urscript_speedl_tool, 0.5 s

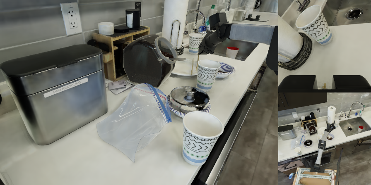R 328 318 916, -1 52 85, 85 45 -27, 2. Camera 384, 1 53 85, 100 -1 0

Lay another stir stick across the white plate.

speedl(in_tool([-0.017, 0.008, 0.011, -0.04, -0.01, -0.04]), a=5)
rq_move(253)
